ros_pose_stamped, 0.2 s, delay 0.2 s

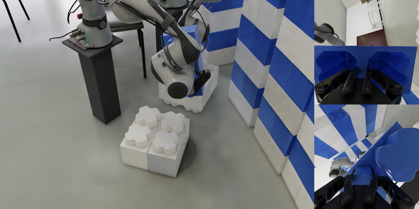R 519 -203 618, -52 81 -27, -36 -49 -80, 55. L 423 -106 534, 47 -84 26, 31 -11 -94, 26. Camera 1208 -1091 1353, -53 52 -67, 72 69 -4
right_pose: {position: {x: 0.5193, y: -0.2035, z: 0.6178}, orientation: {x: -0.796, y: 0.014, z: 0.333, w: 0.506}}
right_gripper: {position: 0.0547}
left_pose: {position: {x: 0.4225, y: -0.1060, z: 0.5335}, orientation: {x: -0.088, y: 0.603, z: -0.741, w: 0.282}}
left_gripper: {position: 0.0262}

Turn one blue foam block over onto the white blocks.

right_pose: {position: {x: 0.5196, y: -0.2012, z: 0.6179}, orientation: {x: -0.798, y: 0.009, z: 0.331, w: 0.504}}
right_gripper: {position: 0.0145}
left_pose: {position: {x: 0.4226, y: -0.1058, z: 0.5334}, orientation: {x: -0.088, y: 0.603, z: -0.741, w: 0.282}}
left_gripper: {position: 0.0000}
